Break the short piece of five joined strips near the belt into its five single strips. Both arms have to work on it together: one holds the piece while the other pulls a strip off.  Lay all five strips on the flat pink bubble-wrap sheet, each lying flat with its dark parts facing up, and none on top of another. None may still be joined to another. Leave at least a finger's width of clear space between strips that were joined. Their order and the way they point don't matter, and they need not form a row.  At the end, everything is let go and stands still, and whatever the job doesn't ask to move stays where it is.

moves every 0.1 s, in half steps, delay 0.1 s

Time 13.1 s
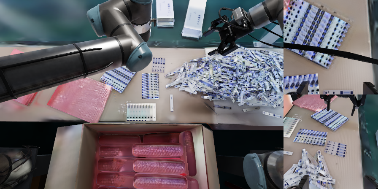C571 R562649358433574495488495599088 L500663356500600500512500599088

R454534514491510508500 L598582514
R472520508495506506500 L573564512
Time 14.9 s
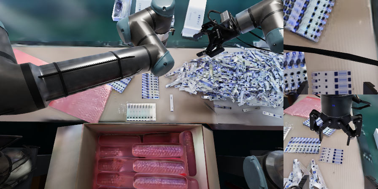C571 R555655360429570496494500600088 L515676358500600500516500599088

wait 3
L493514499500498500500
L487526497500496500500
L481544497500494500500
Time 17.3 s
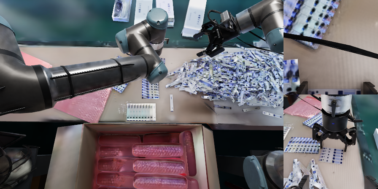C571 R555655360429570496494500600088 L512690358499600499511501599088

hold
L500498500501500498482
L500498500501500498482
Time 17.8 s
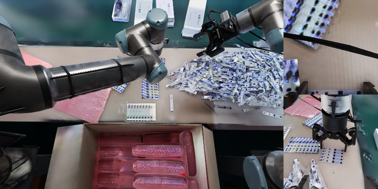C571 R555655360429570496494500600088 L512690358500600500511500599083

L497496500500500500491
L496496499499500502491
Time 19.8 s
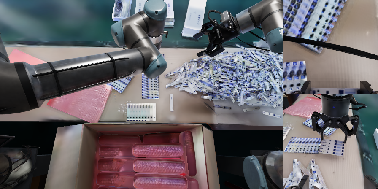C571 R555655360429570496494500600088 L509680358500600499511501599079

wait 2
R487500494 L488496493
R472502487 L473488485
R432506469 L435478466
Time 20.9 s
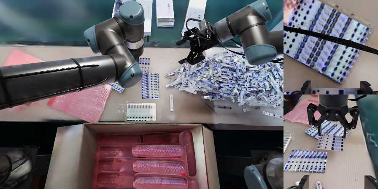C571 R532656350429570496494500600088 L488674346500600500507500600079

R290522399 L290500387500482500490
R288522398 L287506387500482500490
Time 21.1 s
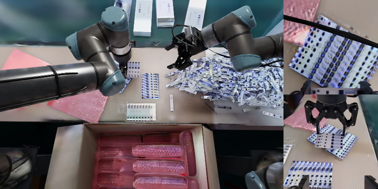C571 R520658345429571496494500600088 L476673340500600500503500600079

R285520401 L287510387500484500490
R285520401 L296520392500486500490
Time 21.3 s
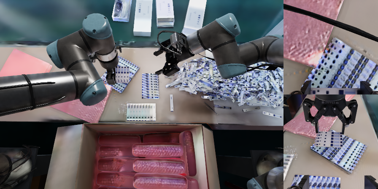C571 R507659339429571496494500600088 L464673333500600500500500600079

R285520401 L305528397500490500490
R287522402 L331538408500494500490
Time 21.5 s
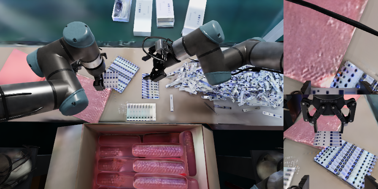C571 R495660333429571496494500600088 L451674327500600500497500600079

R287526402 L354544422
R296538413 L390542439
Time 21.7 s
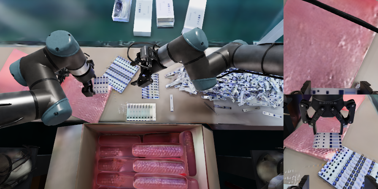C571 R482662328429571496494500600088 L441676321501600500495500600079

R304550422 L418538455
R333560441 L446526471
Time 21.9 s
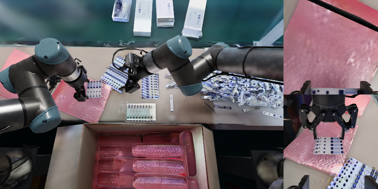C571 R469664322429571496494500600088 L433678317501600500495500600079

R358568454 L467518483
R394562471 L482510490
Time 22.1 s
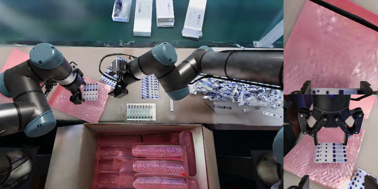C571 R459667319429571496494500600088 L430680315501600500495500600079

R422554481 L490506494
R452536489 L494504498
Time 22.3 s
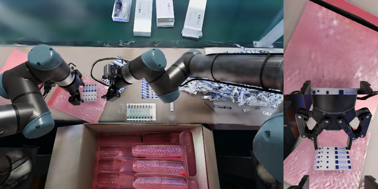C571 R452671317429571496494500600088 L429681315501600500495500600079

R471522494 L497502497
R485512496 L497502497
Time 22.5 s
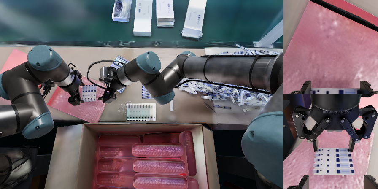C571 R448673316429570496494500600088 L428681314501600500495500600079

R493506496
R496504499
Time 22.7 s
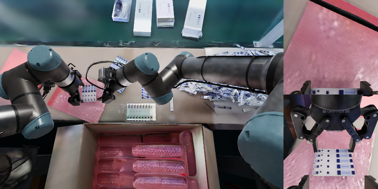C571 R447674316429570496494500600088 L428681314501600500495500600079

R497502497
hold
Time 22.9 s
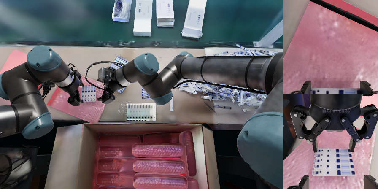C571 R447674316429570496494500600088 L428681314500600500495500600079

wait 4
R493508499
R486516498
R477526496
R471532497
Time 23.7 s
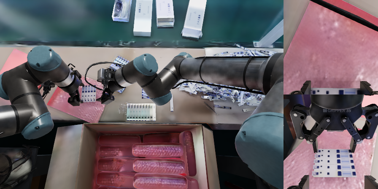C571 R446675315429570496494500600088 L428681314500600500495500600079

R471532497
R473528498
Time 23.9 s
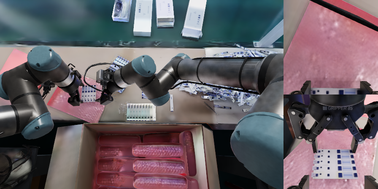C571 R444677315429570496494500600088 L428681314500600500495500600079

R477522499
R483518499
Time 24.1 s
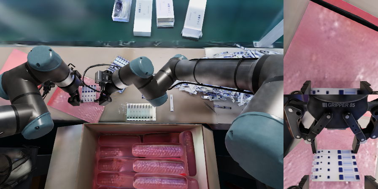C571 R443679315429570496494500600088 L428681314500600500495500600079

R488512498
R493506499
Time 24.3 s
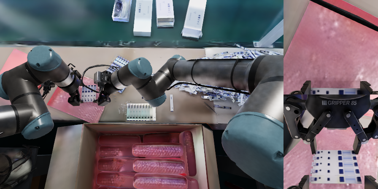C571 R442680315429570496494500600088 L428681314500600500495500600079

R497504500
hold
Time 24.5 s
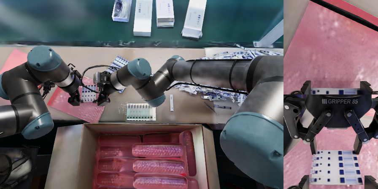C571 R441681315429570496494500600088 L428681314500600500495500600079

hold
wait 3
R500498500500500500482 L500500503
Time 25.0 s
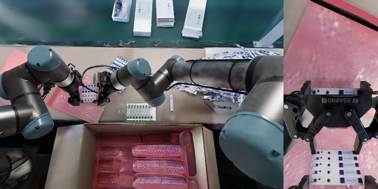C571 R441681315429570496494500600088 L428681314500600500495500600079

R500498500500500500482
R500498500500500500482 L500500503500494500490
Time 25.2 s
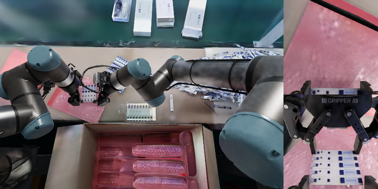C571 R441681315429570496494500600088 L428681314500600500495500600079

L497502503500490500490
R500500500500500500491 L496502502500484500490
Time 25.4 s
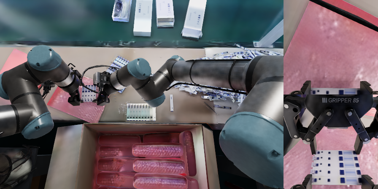C571 R441681315429570496494500600080 L428681314501600500494500600079

R500500500500500500491 L495502503500482500490
R500498500500500500491 L494502500502480501490
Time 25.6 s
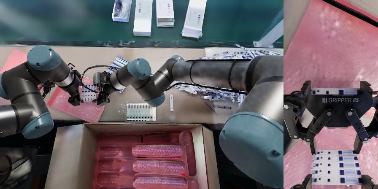C571 R441681315429571496494500600080 L428681314501600500491500600079

L493502499502480501490
L487502497502482501490
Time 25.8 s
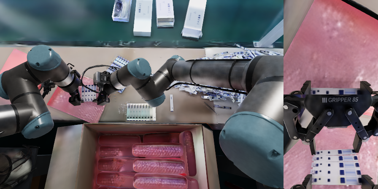C571 R441681315429571496494500600080 L428681314500600500487500599079

L483500496500488500490
L473500495500492500490
